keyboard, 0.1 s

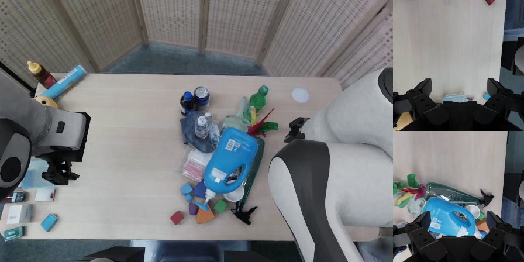R 234 532 135, 1 100 3, -4 3 -100, 85. L -275 555 143, 2 100 -2, -2 -2 -100, 85. Camera 854, 2 93 36, 100 -2 0

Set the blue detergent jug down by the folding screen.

R> a11 f7 w1 q4
